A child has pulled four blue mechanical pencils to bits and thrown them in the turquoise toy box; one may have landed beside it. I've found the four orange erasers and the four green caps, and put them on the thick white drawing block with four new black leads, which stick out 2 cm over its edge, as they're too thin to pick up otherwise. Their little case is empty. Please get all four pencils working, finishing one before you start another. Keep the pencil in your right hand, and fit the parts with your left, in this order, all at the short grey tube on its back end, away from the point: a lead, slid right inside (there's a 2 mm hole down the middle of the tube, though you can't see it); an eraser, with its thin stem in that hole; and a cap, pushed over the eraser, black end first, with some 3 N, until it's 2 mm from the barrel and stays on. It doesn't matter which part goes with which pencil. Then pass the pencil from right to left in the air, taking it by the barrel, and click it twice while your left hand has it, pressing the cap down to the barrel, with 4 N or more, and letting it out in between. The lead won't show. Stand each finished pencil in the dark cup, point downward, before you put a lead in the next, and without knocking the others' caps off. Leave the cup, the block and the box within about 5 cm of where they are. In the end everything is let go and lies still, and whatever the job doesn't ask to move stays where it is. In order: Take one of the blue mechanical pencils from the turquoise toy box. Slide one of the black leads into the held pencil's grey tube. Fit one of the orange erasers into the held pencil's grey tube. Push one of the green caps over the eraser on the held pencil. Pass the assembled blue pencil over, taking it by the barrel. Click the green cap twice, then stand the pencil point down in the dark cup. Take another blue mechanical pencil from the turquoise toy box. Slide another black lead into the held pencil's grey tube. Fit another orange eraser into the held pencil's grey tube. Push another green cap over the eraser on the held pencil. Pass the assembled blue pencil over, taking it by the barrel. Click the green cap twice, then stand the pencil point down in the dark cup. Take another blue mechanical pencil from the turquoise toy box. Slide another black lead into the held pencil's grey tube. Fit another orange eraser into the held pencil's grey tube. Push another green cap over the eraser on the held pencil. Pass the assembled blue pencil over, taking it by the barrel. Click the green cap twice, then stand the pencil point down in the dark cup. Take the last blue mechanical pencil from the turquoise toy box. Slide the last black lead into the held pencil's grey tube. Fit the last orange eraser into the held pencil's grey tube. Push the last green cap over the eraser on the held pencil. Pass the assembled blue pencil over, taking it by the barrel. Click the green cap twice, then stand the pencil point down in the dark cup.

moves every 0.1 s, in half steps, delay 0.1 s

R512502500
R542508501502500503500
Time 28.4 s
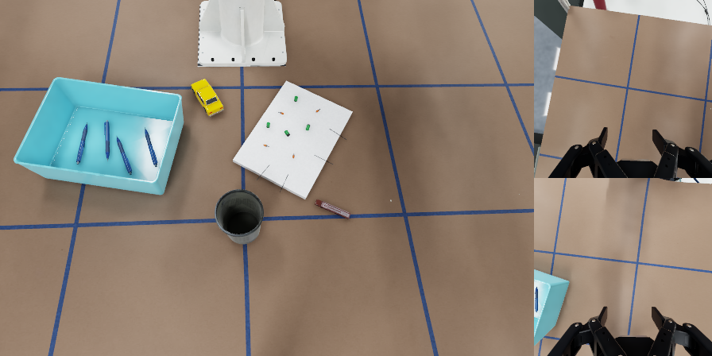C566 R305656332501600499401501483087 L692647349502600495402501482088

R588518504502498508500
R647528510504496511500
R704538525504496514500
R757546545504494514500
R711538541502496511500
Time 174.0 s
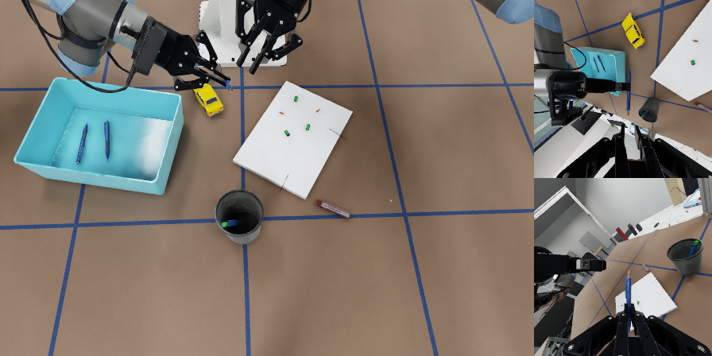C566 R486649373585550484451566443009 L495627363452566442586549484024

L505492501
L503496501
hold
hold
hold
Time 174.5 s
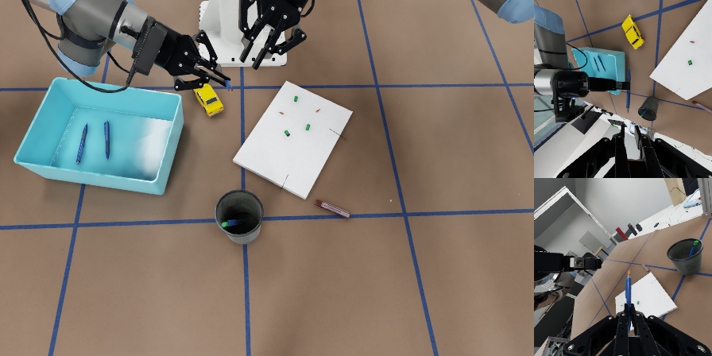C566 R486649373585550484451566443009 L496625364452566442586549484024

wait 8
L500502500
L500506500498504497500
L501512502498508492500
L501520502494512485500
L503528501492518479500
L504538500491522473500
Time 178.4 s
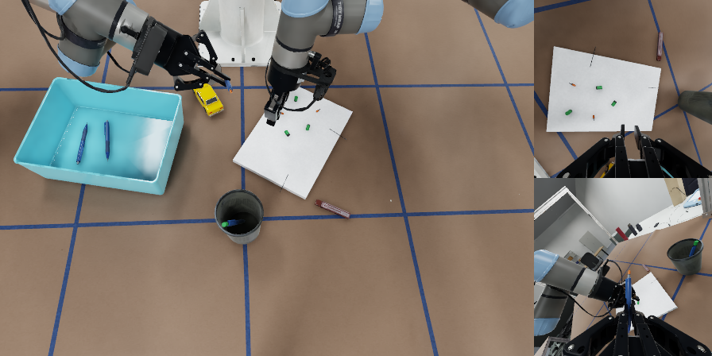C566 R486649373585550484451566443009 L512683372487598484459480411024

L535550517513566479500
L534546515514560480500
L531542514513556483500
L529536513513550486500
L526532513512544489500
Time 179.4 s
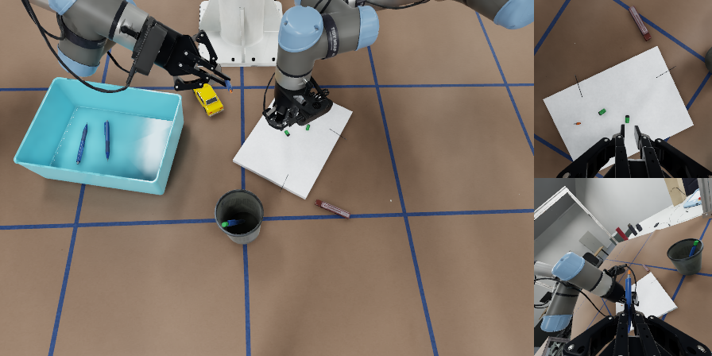C566 R486649373585550484451566443009 L520694376499600499417499444024

L504504500502506499500
hold
hold
hold
hold
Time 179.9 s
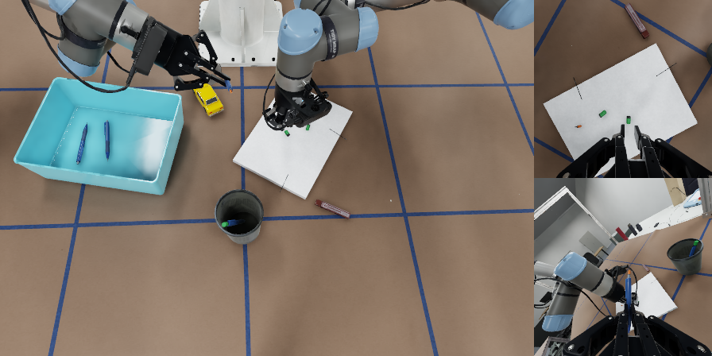C566 R486649373585550484451566443009 L521695376500600500415500447024

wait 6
L502510499500502500500
L505530497500504500500
L507540496
L505536497
L502526499
L500514500
L498508501
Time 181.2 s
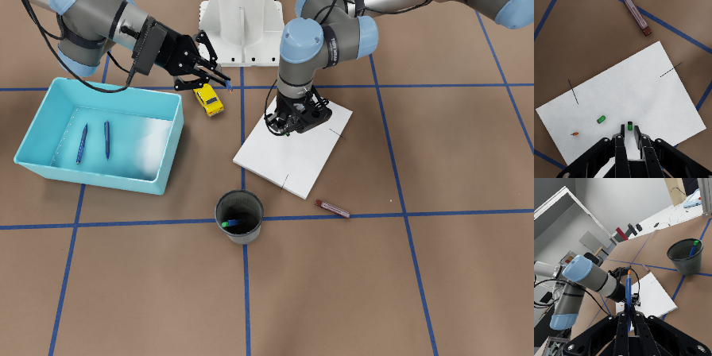C566 R486649373585550484451566443009 L522699376500600500414500449024

L498504501
hold
hold
L498500501500502500476
L498498501500502500476
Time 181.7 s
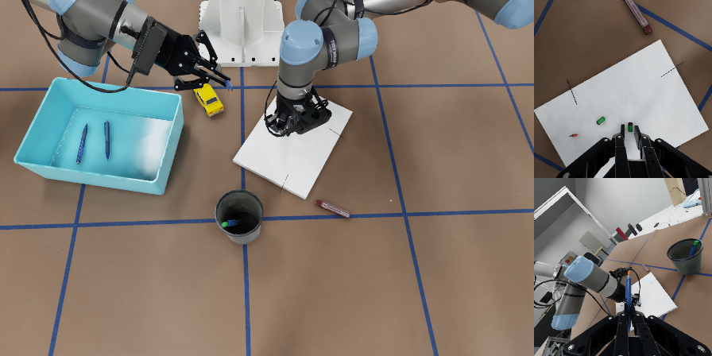C566 R486649373585550484451566443009 L522700376500600500414500449024

L498498501500502500476
hold
L500498500500500500492
L500498500500500500492
L500498500500500500492
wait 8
L498478497502490503492
L494454494504480507492
L491442492508466514492
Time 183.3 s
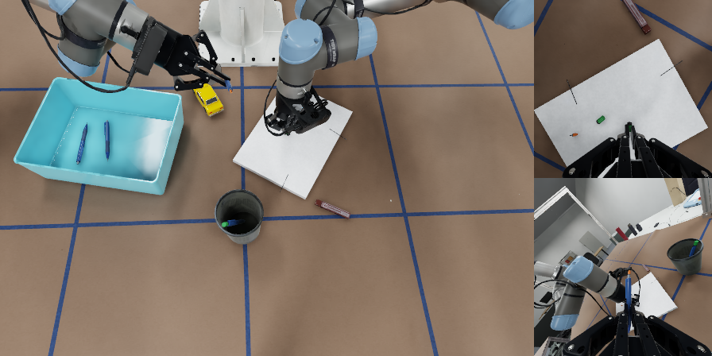C566 R486649373585550484451566443009 L521699376499600500414500449008

L489440488508456518492
L486442487510448522492
L485444486511444523492
L484444484511442523492
L483444482512440525492
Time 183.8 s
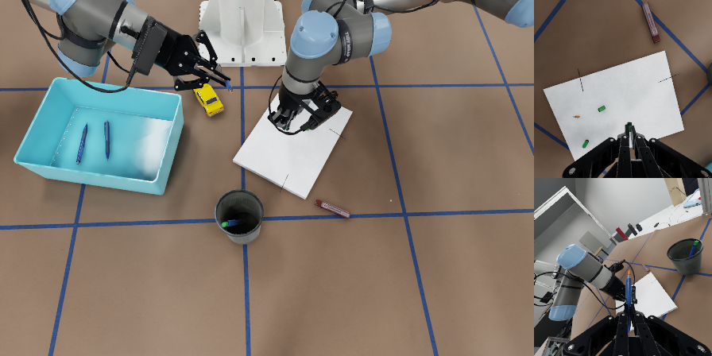C566 R486649373585550484451566443009 L519691374490599504428495431008

L483444482512440525492
L482444481512440525492
L479444480512442525492
L478442478512442525492
L477442476512442525492
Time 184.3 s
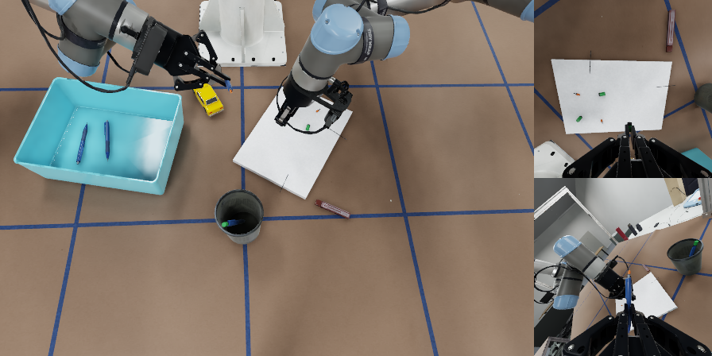C566 R486649373585550484451566443009 L516682371475597504454492412008

L477442476512440525492
L476440475512440525492
L476440475512440525492
L476440475512440525492
L476440475512442525492
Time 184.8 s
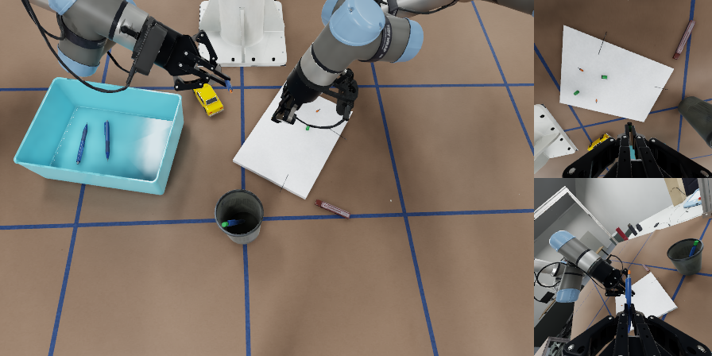C566 R486649373585550484451566443009 L512673368462592500484494401008

L475440473512442525492
L475440473512442525492
L474442471512440525492
L472442472512440525492
L473442474511440526492
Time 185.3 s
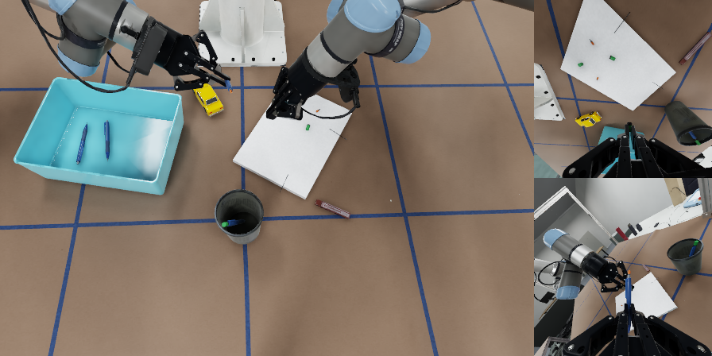C566 R486649373585550484451566443009 L508665364451587493515500401008

L473442474511440526492
L473444474511440526492
L473446477512440525492
L473446477513442527492
L473448477513442527492
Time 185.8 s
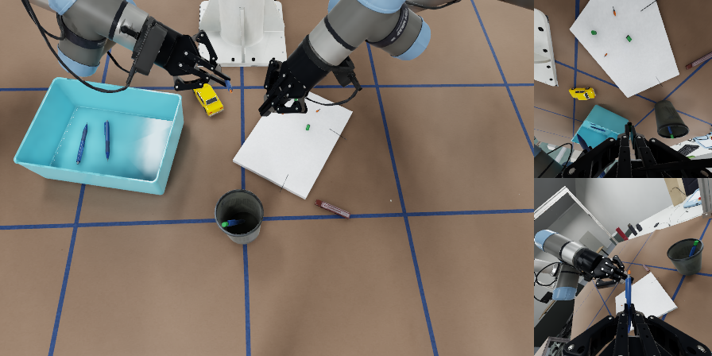C566 R486649373585550484451566443009 L504656360444581481545509411008

L472448479513442527492
L472450479512440525492
L473452481512440525492
L473452481512440525492
L472454484512440525492
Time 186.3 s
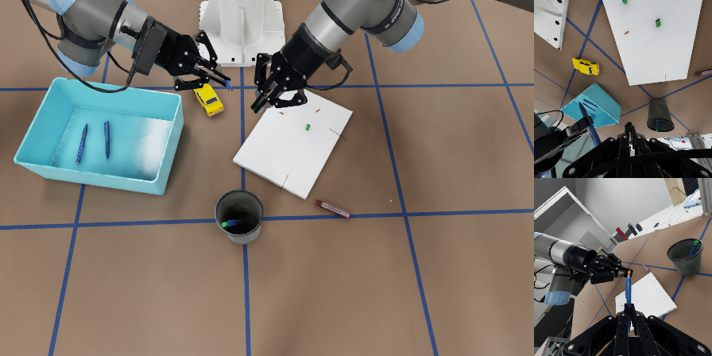C566 R486649373585550484451566443009 L500648356442575468567522430008

L473454486511442526492
L474456487511442526492
L474458487511442526492
L475462489512440525492
L476464491512440525492
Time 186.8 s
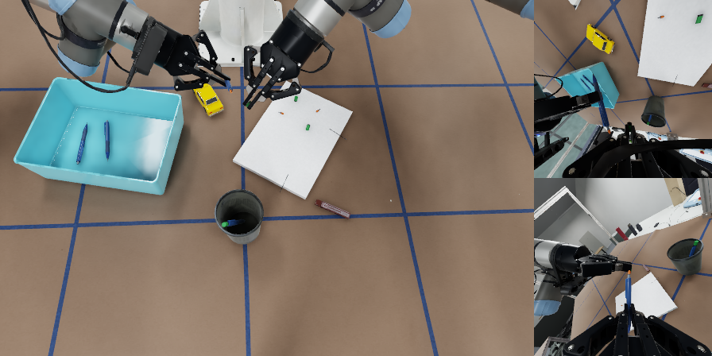C566 R486649373585550484451566443009 L496642354444569454582536455008

L466460494511444523492
L459454496511448523492
L465462499507462517492
L473472502504476511492
L485484502501486506492
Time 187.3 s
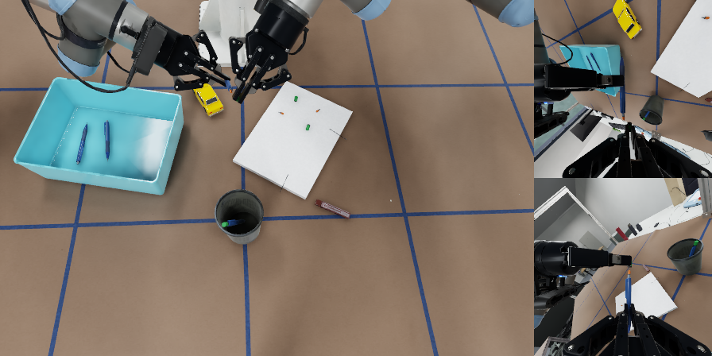C566 R486649373585550484451566443009 L491636352451566444586547480008

L492492502502494503492
L497496502
hold
hold
hold
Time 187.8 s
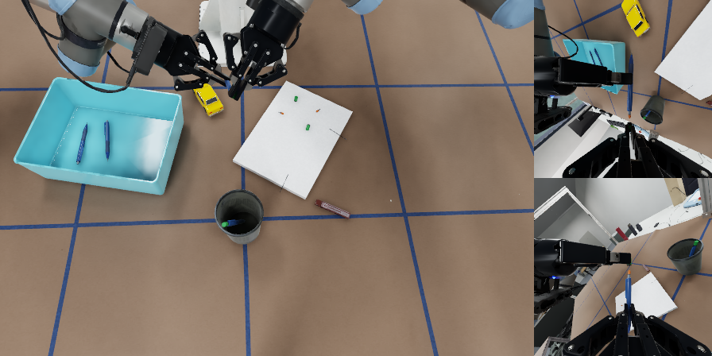C566 R486649373585550484451566443009 L489634353452566442586549485008

hold
hold
L498502501
L498504501
L498504501
L498504501
L498504501
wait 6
L501500502
L499502503
L499504505
L498506508
L498506508
L499506510
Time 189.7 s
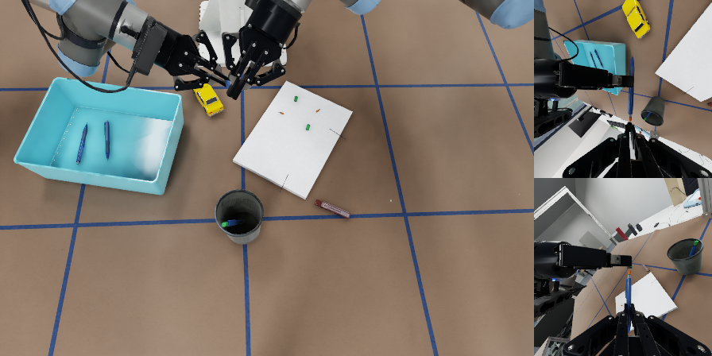C566 R486649373585550484451566443009 L489635354451566442585550484008

L501506509
L502504511
L502504511
L501502509
L500502507
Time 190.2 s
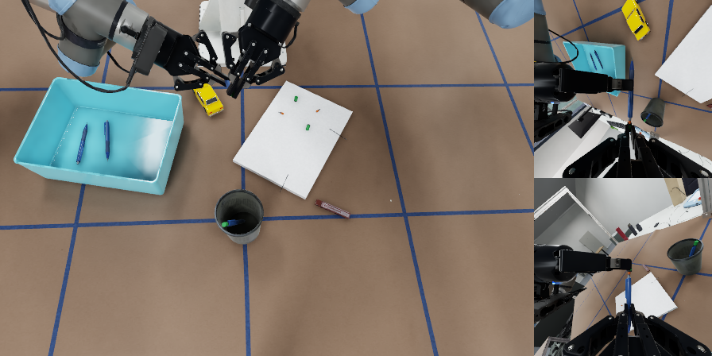C566 R486649373585550484451566443009 L489636355451566442585549484008

L500502507
L500504507
L500504507
L500504507
L500504507
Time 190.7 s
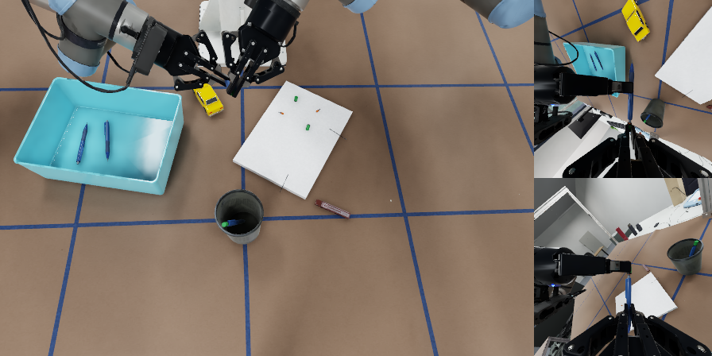C566 R486649373585550484451566443009 L488636356452566442586549484008

L500504507
L500504507
L500504507
L500504507
L500502507
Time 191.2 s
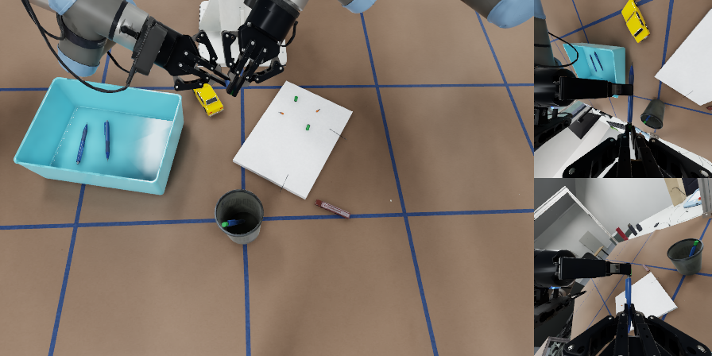C566 R486649373585550484451566443009 L488637357452566442586549484008

L500502504
hold
hold
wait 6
L498500501500500500516
L498500501499500498516
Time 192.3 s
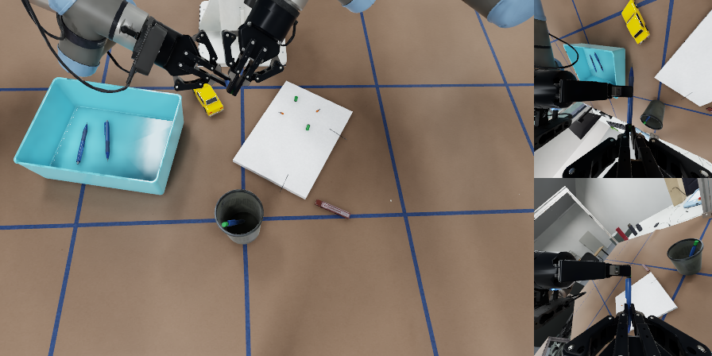C566 R486649373585550484451566443009 L488637358451566442585550485008

L498500501499500498516
L500500500499500498516
L498504504508506498505
L496508509519512496500
L495510512526514497500
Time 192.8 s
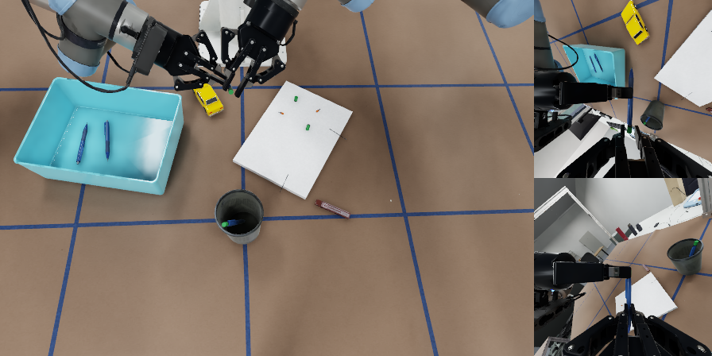C566 R486649373585550484451566443009 L488638358451567443586549484024

L496512514529516495500
L497514515529516495500
L497514515529516495500
L498514513528514496500
L498512513525514495500
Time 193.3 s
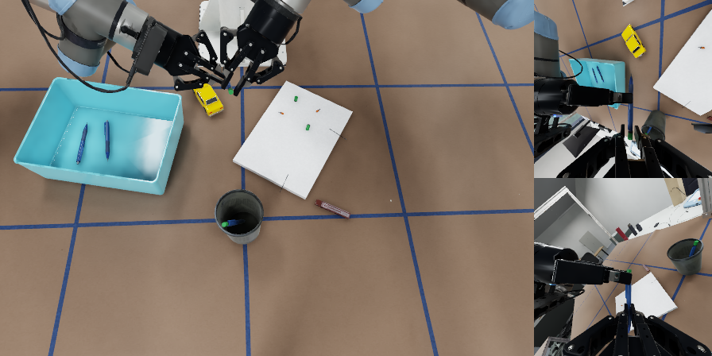C566 R486649373585550484451566443009 L487639361449575458586549484024

L499512510523512496500
L499510510520512495500
L500510507519510496500
L500508507517510497500
L499508505515508498500
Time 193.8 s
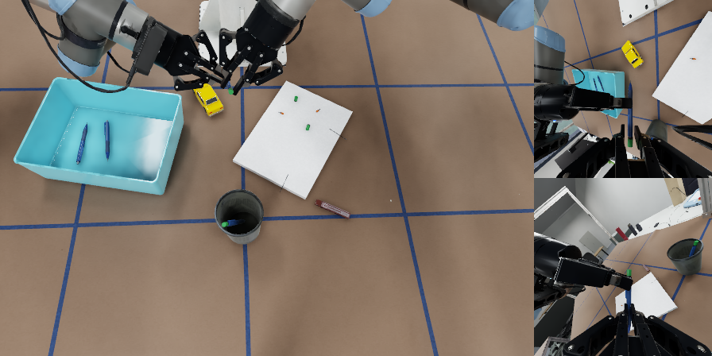C566 R486649373585550484451566443009 L487641363448580470586549484024

L500506504512508497500
L500506504512506497500
L500506504511506498500
L499506503511506498500
L499506503512506497500
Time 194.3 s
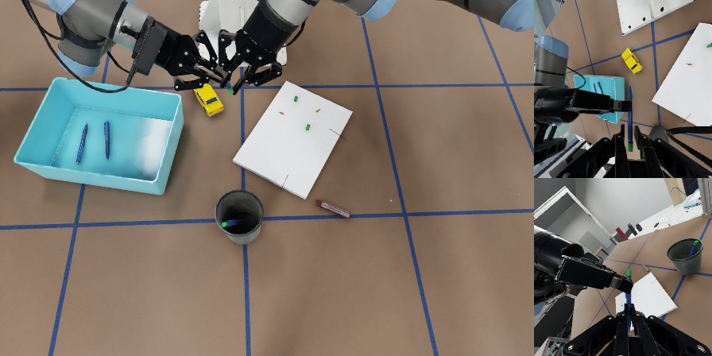C566 R486649373585550484451566443009 L486642364448583478586549484024

L499506503512506497500
L500506504512506497500
L500506504512506497500
L500506504512506497500
L500506504512506497500
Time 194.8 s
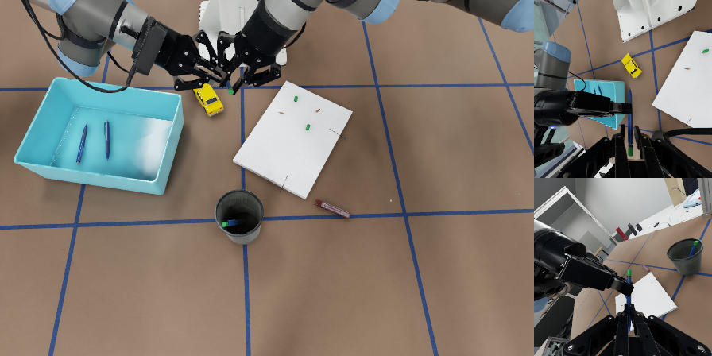C566 R486649373585550484451566443009 L486643365449584485586549484024

L501504502508506498500
L500504500506504499500
hold
hold
hold
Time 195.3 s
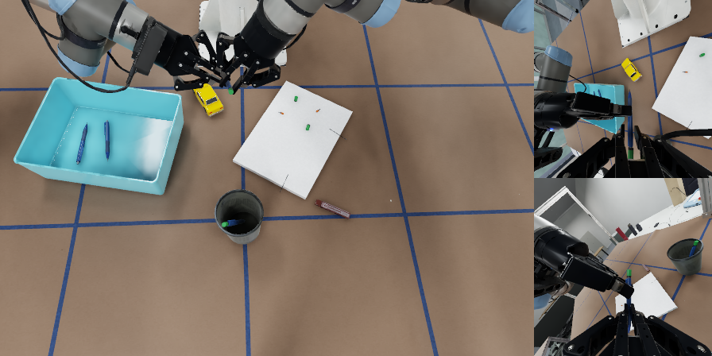C566 R486649373585550484451566443009 L486643365449585490586549484024

hold
hold
hold
hold
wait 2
L500500500500500500476
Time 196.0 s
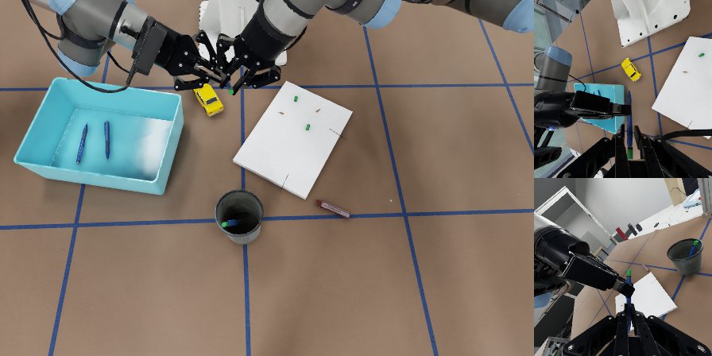C566 R486649373585550484451566443009 L486644365449586490586549484024

L500500500500500500476
L500500500500500500476
hold
L501500502500500500489
L501500502500500500489
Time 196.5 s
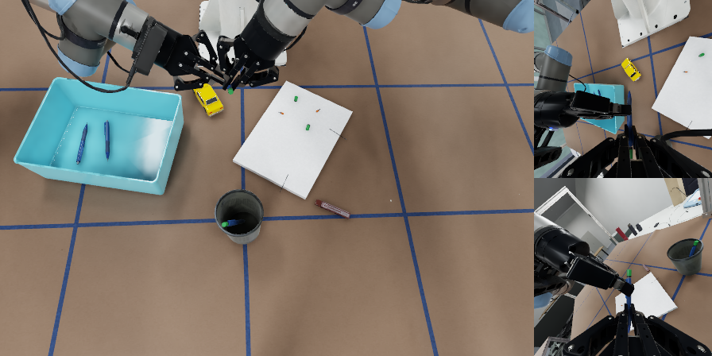C566 R486649373585549484451566443009 L486644365449585490586549484011

L501500502500500500489
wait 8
R498500501500500500515
R498500501500500500515
R498500501500500500515
R498500501500500500515
R479476503500500500509
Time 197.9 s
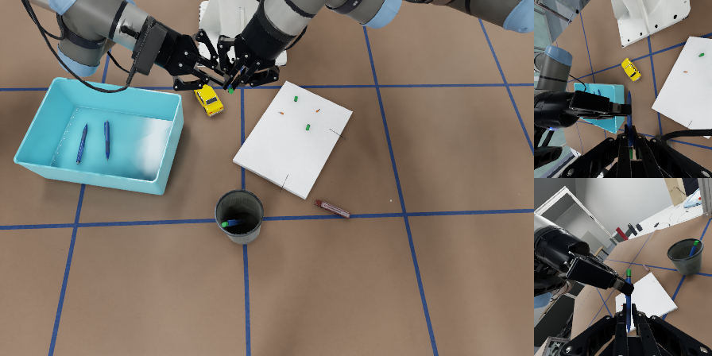C566 R486649373585549484451566443020 L486643365449585490586549484011

R458452508
R460454507
R468462505
R481478504
R491488501
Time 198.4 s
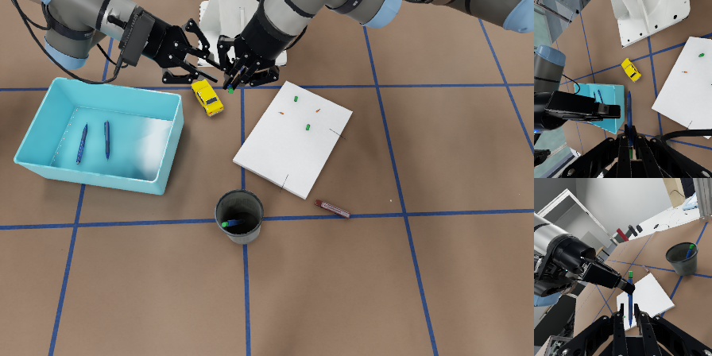C566 R482644374586549484451566443024 L486643365449585490586549484011

R496494500
hold
hold
hold
hold
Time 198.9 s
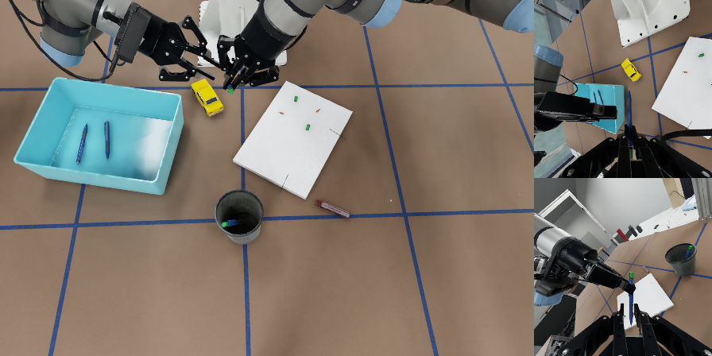C566 R481643374585549484451566443024 L486644365449586490586549484011

hold
R497490499508510509476 L499498498493502500490
R495480499516520519476 L499498498487504501490
R491470496522530526476 L499498498474508499490
R490464494527536531490 L499494498462512499490
R492462493529540534488 L499494498455516498490
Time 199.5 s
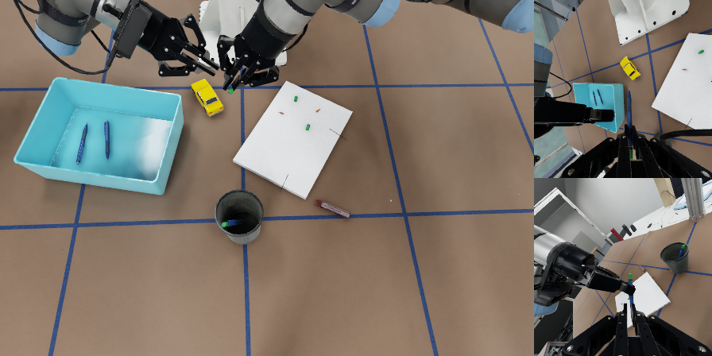C566 R480641373581556481443565450006 L486644365449585487586548481011

R491462492532542535500 L499492498449518500490
R495462487532542535500 L499490498446518499490
R496462486532542535500 L499490498446520499490
R496464481532544535500 L500488500443520498490
R500464479530544536500 L500488500443520498490
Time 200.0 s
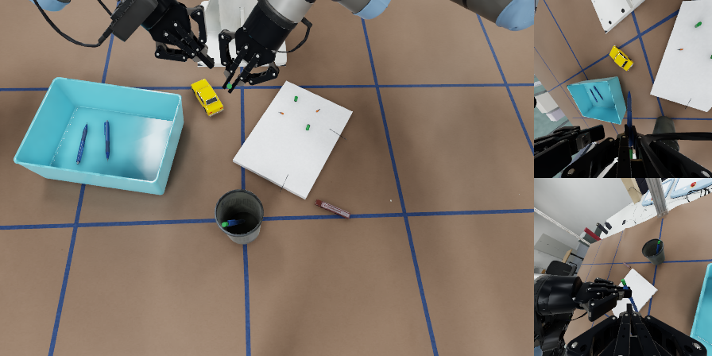C566 R479636372564573476424559474000 L486643365448580470583540461011

R502466480532544535500 L500488500443520498490
R504468479532542535500 L499488498443518498490
R507470480532542535500 L499488498444518500490
R510474481531540533500 L499488498446518499490
R508480486522532526500 L500488500458514499490
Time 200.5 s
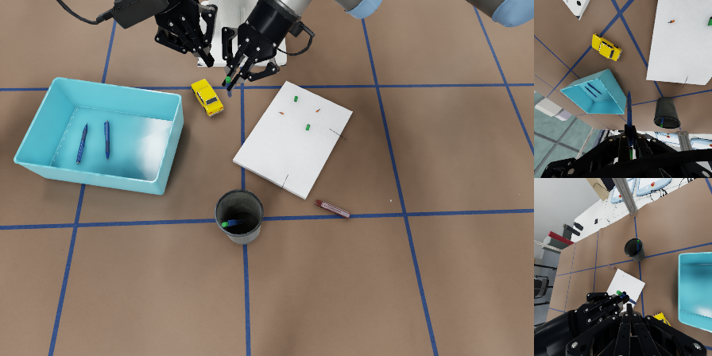C566 R480631368544587477411546502000 L486642365445569454579525443011

R510484485521532525500 L502492499460514498490
R511486487521530525500 L502492499462512499490
R512490489520528523500 L502494499465512499490
R515490489520526523500 L500494500467512498490
R515492489519526521500 L500494500469510499490
